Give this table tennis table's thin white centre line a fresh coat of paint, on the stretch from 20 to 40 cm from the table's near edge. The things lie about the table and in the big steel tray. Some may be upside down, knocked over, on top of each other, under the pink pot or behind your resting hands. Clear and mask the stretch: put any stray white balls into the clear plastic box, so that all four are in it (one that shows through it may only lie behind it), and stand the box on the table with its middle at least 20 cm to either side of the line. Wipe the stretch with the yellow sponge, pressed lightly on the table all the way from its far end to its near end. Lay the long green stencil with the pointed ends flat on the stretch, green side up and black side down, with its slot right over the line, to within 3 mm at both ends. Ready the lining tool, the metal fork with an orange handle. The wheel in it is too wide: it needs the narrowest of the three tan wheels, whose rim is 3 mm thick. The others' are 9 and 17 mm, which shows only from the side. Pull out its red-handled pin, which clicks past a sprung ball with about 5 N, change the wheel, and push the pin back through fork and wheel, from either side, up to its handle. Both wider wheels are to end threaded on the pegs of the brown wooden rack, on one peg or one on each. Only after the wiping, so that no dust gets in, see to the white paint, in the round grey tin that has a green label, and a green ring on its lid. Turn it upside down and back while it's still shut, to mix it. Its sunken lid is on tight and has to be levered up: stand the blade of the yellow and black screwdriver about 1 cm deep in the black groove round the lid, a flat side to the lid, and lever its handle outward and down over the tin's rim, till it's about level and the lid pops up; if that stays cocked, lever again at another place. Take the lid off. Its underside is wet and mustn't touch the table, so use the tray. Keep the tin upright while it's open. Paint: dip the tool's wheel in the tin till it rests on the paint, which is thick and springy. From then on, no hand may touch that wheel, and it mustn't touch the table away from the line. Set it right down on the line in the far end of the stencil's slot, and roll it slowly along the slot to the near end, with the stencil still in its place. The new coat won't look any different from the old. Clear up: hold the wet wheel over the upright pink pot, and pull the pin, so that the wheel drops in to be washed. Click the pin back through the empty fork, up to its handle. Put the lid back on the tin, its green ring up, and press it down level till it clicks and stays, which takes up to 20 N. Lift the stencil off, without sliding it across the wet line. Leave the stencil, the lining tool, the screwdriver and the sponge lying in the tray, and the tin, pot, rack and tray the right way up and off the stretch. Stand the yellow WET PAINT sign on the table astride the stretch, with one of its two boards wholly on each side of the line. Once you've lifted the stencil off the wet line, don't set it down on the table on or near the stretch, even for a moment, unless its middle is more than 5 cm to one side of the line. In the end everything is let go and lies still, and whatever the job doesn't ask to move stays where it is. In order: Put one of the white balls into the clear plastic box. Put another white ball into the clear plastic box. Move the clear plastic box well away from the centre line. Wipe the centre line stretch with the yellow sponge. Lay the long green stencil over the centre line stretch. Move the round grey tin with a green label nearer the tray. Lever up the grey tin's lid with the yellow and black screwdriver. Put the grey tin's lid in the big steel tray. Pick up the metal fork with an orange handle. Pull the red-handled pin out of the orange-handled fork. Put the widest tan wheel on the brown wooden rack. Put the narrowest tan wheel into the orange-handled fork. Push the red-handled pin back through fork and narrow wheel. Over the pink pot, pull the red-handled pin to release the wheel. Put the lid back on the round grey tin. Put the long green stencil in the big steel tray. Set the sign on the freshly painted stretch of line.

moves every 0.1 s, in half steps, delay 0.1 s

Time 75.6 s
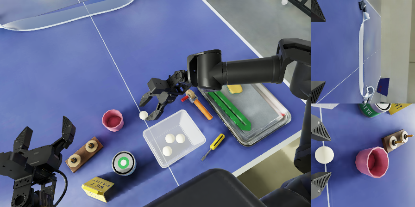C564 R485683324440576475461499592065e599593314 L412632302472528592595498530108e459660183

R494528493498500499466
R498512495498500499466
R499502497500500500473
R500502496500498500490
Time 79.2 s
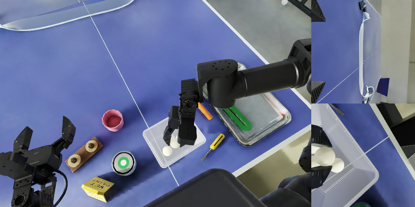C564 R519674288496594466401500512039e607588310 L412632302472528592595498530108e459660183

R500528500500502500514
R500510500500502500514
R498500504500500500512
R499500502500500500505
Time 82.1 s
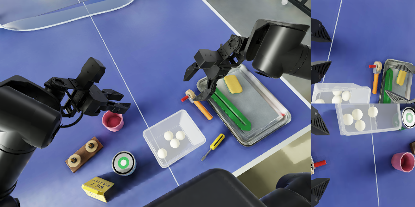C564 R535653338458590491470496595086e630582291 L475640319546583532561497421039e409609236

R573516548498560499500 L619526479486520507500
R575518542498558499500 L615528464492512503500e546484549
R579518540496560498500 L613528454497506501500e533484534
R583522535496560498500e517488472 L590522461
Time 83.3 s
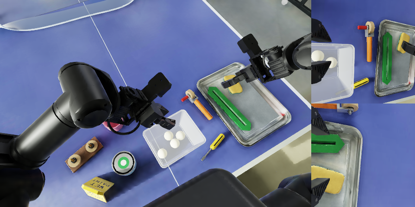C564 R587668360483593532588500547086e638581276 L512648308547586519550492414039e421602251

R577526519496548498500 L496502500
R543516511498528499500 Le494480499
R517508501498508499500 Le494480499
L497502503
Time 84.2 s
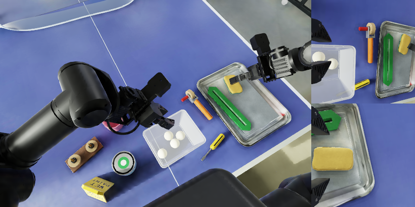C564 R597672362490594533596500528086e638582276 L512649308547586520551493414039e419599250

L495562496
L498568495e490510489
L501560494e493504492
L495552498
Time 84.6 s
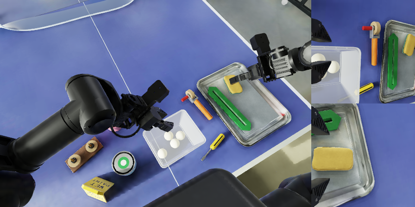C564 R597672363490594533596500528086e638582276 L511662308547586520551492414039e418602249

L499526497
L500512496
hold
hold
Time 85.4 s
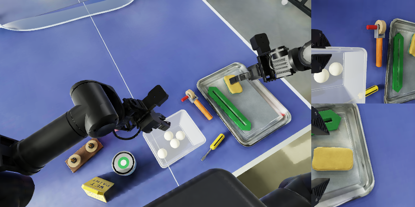C564 R597672363490594533596500528086e638582276 L511665308547586519550492414003e418603248

hold
hold
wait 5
L495472502
L491444505
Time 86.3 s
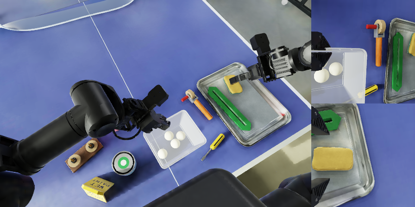C564 R597672363490594533596500528086e638582276 L511664308547586519551492414002e417600248

L462414527
L436400546
L413398557
L415400554
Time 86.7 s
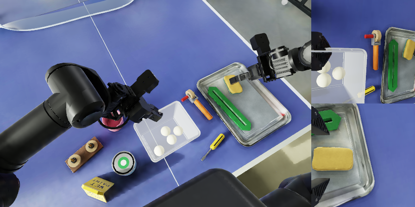C564 R597672363490594533596500528086e638582276 L499647314546587519550492414002e414590247

L404414553501496498499
L396428552
L384446549500494500499
L381456545500492500499
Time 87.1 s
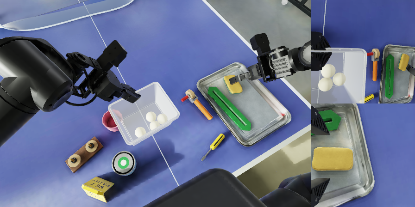C564 R597672363490594533596500528086e638582276 L478633325546587520552492415002e410579243

L376470543501490498499
L375478540501490498499
L374488538499490497499
L374490538499490497499
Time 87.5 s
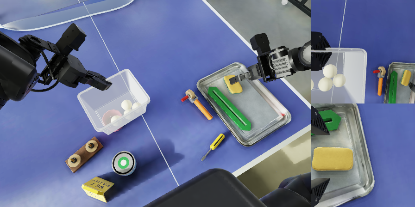C564 R597672363490594533596500528086e638582276 L452630333545586523557492418002e407575239

L369498538501486498499
L370502536501484498499e506518511
L376514532499478497499e507524514
L383524531500472496499
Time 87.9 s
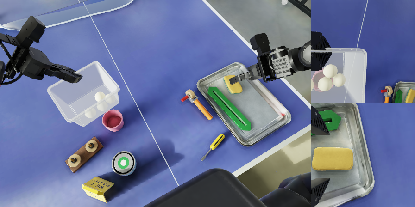C564 R597672363490594533596500528086e638582276 L425631340541587528567492426002e407577240

L387544522502462496499
L393562514501452498499
L423582496500444496499
L450588489500440496499
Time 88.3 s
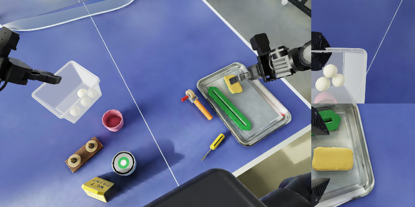C564 R597672363490594533596500528086e638582276 L402644344528587541588494453002e406584238

L472588483501446494499
L482584487502454495499
L494566493501476494499
L510548498501496494499e506544496
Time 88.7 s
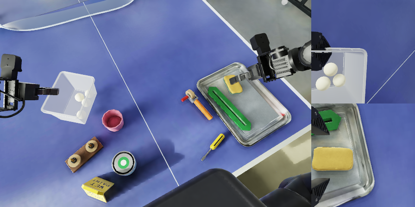C564 R597672363490594533596500528086e638582276 L395663340514587547598493484002e402594232

L510516507503500497535e506526501
L513508501502500496535
L511500500500502496528
L507494503502502496511
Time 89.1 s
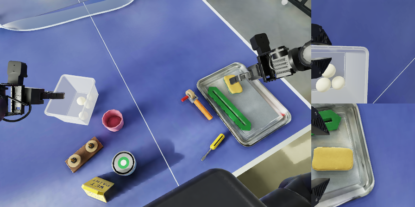C564 R597672363490594533596500528086e638582276 L396666341515586548598492484033e402599232

L505494504
L507494503
L505494502
L505494502
L505494502
L505494502
L505494502
L505494502
L505496502
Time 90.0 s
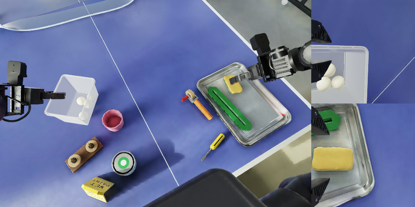C564 R597672363490594533596500528086e638582276 L396665341515586548598492484035e402599232

L503496503
hold
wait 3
R501520507500502500500 L502468501
R502538514500504500500 L502440501
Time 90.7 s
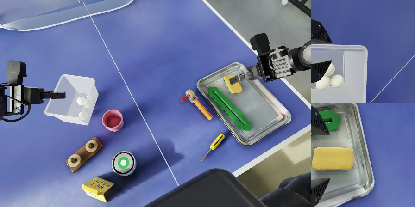C564 R597672363490594533596500528086e638582276 L396664341516586548598492483035e402598232

R505556513 L501420503
R505562513498504499500 L497420501
R503558508 L498452499
R501550503 L500482500
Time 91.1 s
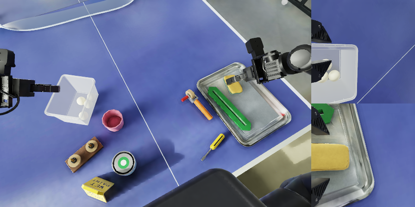C564 R597683367491594534597500525086e636583281 L396649342516586549598492483035e402592232

R503530499498500499461 L502504496
R504512495498500499461 L499504497
R503504497500500500468 L499504497
R503502499500500500486 L499504497
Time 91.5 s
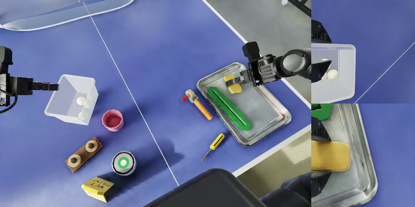C564 R597686367491594533597500525054e635584282 L396649342516586549598492483035e402591232

R502502496500502500494 L499504497
R502502496500502500494 L499504497
R502502496498500499493 L499504497
R502504496
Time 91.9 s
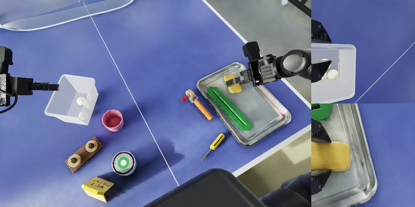C564 R597686367491594534597500525054e635584282 L396649342516586549598492483035e402591232

R502502496500500500504
hold
R502502496500500500490
R502504496
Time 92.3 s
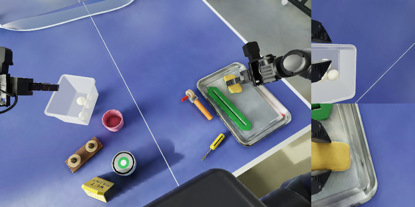C564 R597686367491594534597500525054e635584282 L396650341516586549598492483035e402591232

R502504496498500499504
R502504496
R502502496
hold
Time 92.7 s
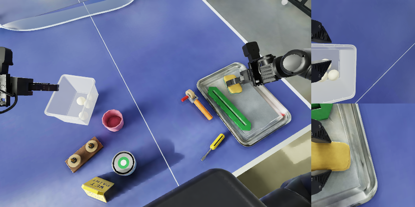C564 R597686367491594533597500525054e635584282 L396650341516586549598492483035e402591232

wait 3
R501472498
R499444497
R457430498502482505500
R416434493500462511500
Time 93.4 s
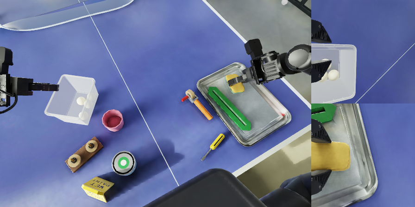C564 R597680366491595531596500527054e636583282 L396650341516586549598492483035e402591232

R382452484496448514500
R369466483498442514500
R364476476496438514500
R368476476497440512500
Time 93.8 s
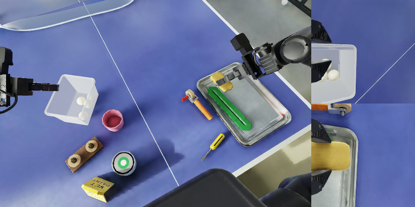C564 R571672360470594519576511564054e632583287 L396650341516586549598492483035e402591232

R366476477497440512500
R365478473496438514500
R367482469497438512500
R368486467500438511500
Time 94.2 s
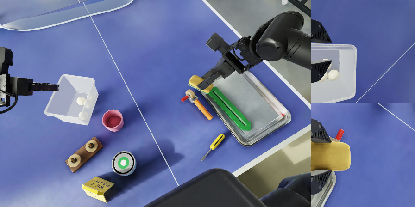C564 R545668355458591500541519589054e623584298 L396650341516586549598492483035e402591232

R368494463500438509500
R372502458501438507500e432530553
R376510453504438506500e430536548
R376520444506438507500
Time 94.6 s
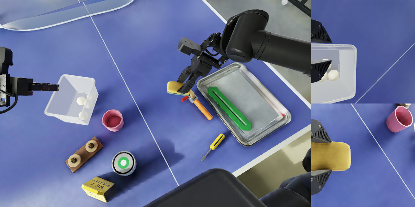C564 R519668347457588482497519598054e610587308 L396650341516586549598492483035e402591232

R386534436511440500500
R392544432516440498500
R397552426519440497500
R404558422521442498500
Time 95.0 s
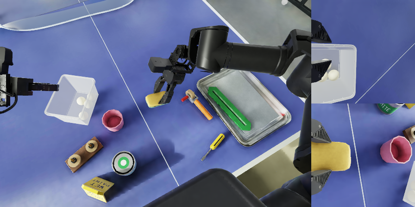C564 R497675335466591476457508590054e595592315 L396650341516586549598492483035e402591232

R420554429517450497500e423534516
R435546440514458498500e431532508
R463526466507478499500
R489508486501492498500
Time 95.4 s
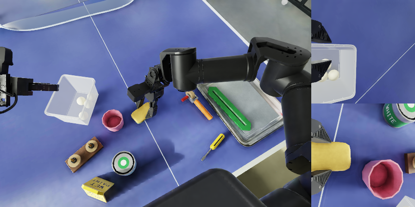C564 R484684324474594477433500574054e583597318 L396650341516586549598492483035e402591232

hold
hold
hold
hold
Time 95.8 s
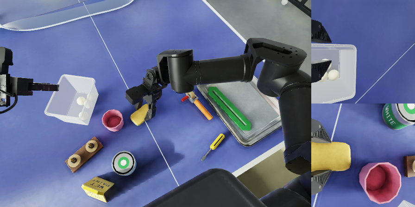C564 R484684324475594477433500574054e581597318 L396650341516586549598492483035e402591232

R500508500
R500516500
R500524500
R501524498
R501516498
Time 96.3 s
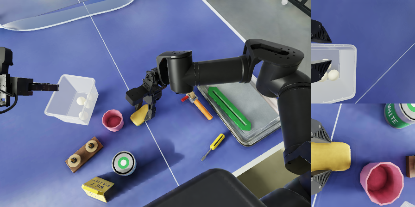C564 R484687325475594477433500574054e581598318 L396650341516586549598492483035e402591232

R502510496
R502506496
R502506496
R501504498
R501504498
R502504496
R502504496
R516504470
R530504443
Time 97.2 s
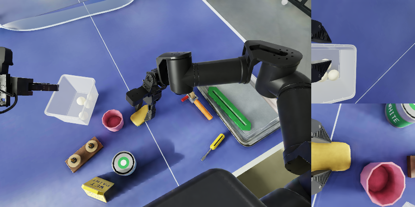C564 R484687324474594478433499574054e582598318 L396650341516586549598492483035e402591232

R540504419
R545508415
R546508411
R548510412
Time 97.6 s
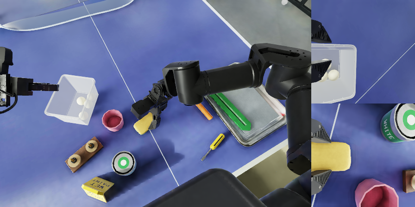C564 R489686313473594480433497575054e588598316 L396650341516586549598492483035e402591232

R549510410495500498500
R549510410495500498500e536520483
R550508408494498495500e532522482
R549508410494498495500
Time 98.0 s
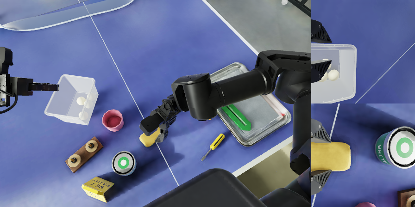C564 R497686299473594480434497575054e595600314 L396650341516586549598492483035e402591232

R549508410495500498500
R550508408495500498500
R551510407494498495500
R552510407492498494500
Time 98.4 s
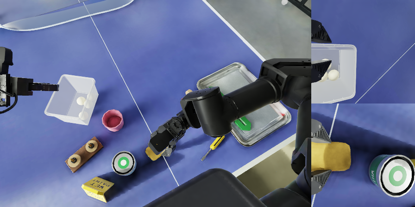C564 R504687283472594481434495575054e600602311 L396650341516586549598492483035e402591232

R543484429492498494500
R533458451494498495500
R511464481
R495482502
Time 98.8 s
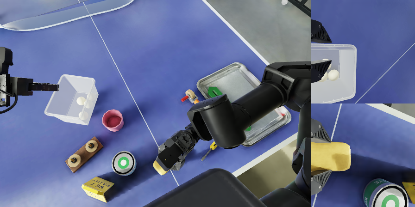C564 R510682273475594477433500574054e602603310 L396650341516586549598492483035e402591232

R498496504
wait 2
R507480514497504501500
R517460525496508500500
R540458566493518501500
